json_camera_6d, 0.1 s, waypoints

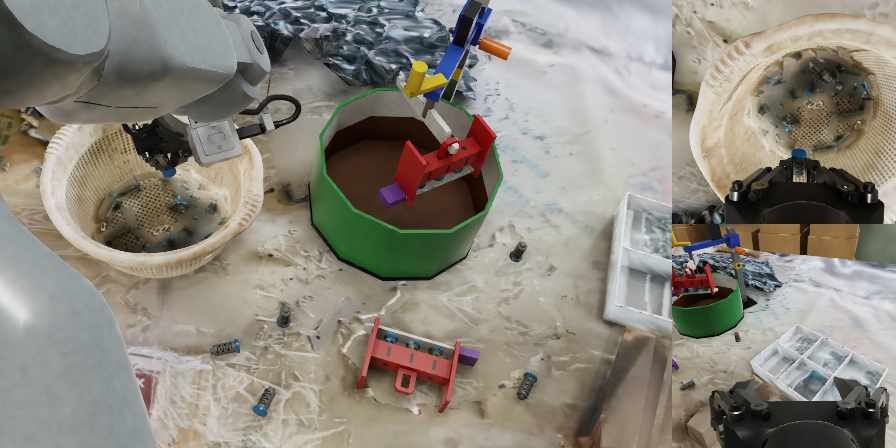R 534 119 787, -44 -30 85, 89 -28 36, 89. L -201 -70 953, -29 26 92, -88 30 -37, 14. Camera 851, 14 -56 -82
{"right": {"position": [0.534, 0.119, 0.787], "rotation": [-0.132, -0.912, -0.388, 0.890, -0.282, 0.359], "gripper": 0.089}, "left": {"position": [-0.201, -0.070, 0.953], "rotation": [0.375, 0.916, -0.141, -0.879, 0.303, -0.368], "gripper": 0.014}}

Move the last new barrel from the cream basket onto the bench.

{"right": {"position": [0.534, 0.119, 0.787], "rotation": [-0.132, -0.912, -0.388, 0.890, -0.282, 0.359], "gripper": 0.089}, "left": {"position": [-0.067, -0.119, 0.900], "rotation": [0.329, 0.939, 0.100, -0.884, 0.343, -0.318], "gripper": 0.000}}
